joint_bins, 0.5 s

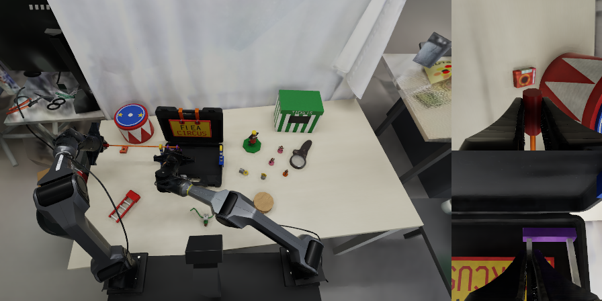R joints 56 156 -140 -62 64 -91, 440 143 101, 86 -8 -50, 9 100 0, 4. L joints 25 112 -83 -21 40 -48, 460 448 139, 50 -3 -87, 86 -7 50, 15. Camera -112 -33 950, 54 -3 -84, -5 -100 0

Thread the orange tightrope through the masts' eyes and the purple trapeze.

128 128 128 128 128 128 0 121 124 134 131 124 120 0
